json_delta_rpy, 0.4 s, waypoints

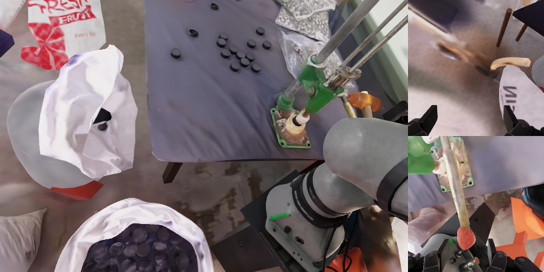R 17 -709 223, 10 26 -96, -67 -70 -26, 56. L 349 534 395, 47 0 -89, -1 -100 0, 89. Camera 84 5 690, 26 -50 -82, -56 -77 29

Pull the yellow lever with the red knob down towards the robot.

{"right": {"position": {"x": -2.1, "y": 3.0, "z": 6.8}, "rotation": {"roll": 0.9, "pitch": -0.1, "yaw": 0.2}}}
